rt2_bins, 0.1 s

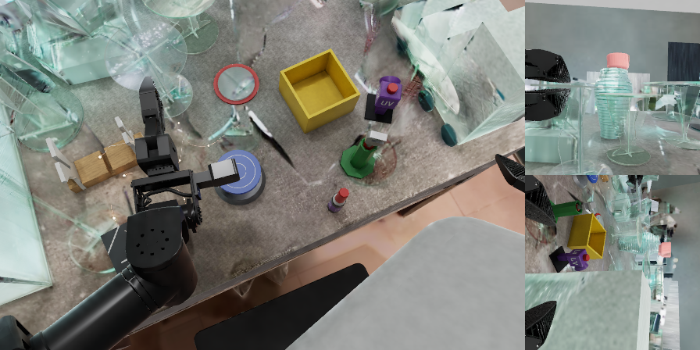R 267 -442 185, 88 38 -28, 40 -92 1, 92. L 597 97 189, 98 -21 2, 2 0 -100, 5. Camera 171 56 836, 28 -12 -95, -38 -92 0

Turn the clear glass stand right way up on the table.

0 128 128 128 128 128 128 0 128 128 124 128 128 128 255
